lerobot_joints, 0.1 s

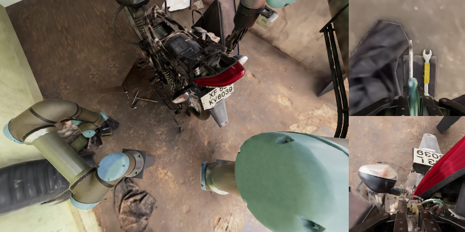R joints 89 -82 76 -85 -90 -50, 557 -180 823, 0 0 -100, -76 65 0, 16. L joints 143 -14 92 -169 -90 -49, 248 851 85, -1 0 -100, -97 -22 1, 16. Camera 77 3 1220, 32 8 -94, 11 -99 -5
{"right_j1.pos": 88.5, "right_j2.pos": -81.6, "right_j3.pos": 76.3, "right_j4.pos": -85.4, "right_j5.pos": -90.2, "right_j6.pos": -50.2, "right_grip.pos": 19, "left_j1.pos": 142.9, "left_j2.pos": -14.0, "left_j3.pos": 92.2, "left_j4.pos": -168.6, "left_j5.pos": -90.2, "left_j6.pos": -49.4, "left_grip.pos": 18}

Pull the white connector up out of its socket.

{"right_j1.pos": 88.5, "right_j2.pos": -81.6, "right_j3.pos": 76.3, "right_j4.pos": -85.4, "right_j5.pos": -90.2, "right_j6.pos": -50.2, "right_grip.pos": 0, "left_j1.pos": 143.4, "left_j2.pos": -13.8, "left_j3.pos": 91.8, "left_j4.pos": -168.5, "left_j5.pos": -90.2, "left_j6.pos": -48.8, "left_grip.pos": 0}
